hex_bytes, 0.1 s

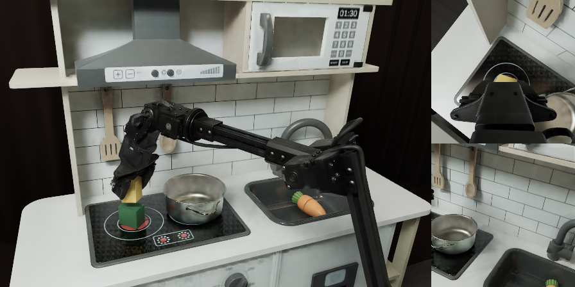R -140 314 566, -35 91 21, 55 2 84, 38. Camera 455, 1 38 93, 100 -3 0

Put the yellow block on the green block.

7FE7F9803800800800FFF
